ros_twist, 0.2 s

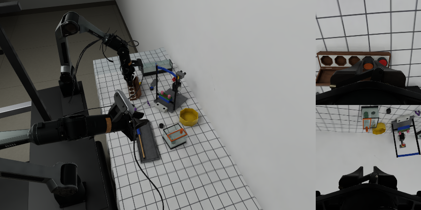R 281 -235 290, 86 28 -43, -26 96 9, 23. L 315 258 45, 8 0 -100, 6 100 1, 21. Camera 199 -694 836, 20 67 -72, 96 -28 0

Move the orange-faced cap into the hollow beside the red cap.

right_twist: {linear: {x: 0.000, y: 0.000, z: 0.000}, angular: {x: 0.00, y: 0.00, z: 0.00}}
right_gripper: {position: 0.024}
left_twist: {linear: {x: 0.001, y: -0.006, z: -0.001}, angular: {x: 0.00, y: -0.01, z: -0.01}}
left_gripper: {position: 0.000}
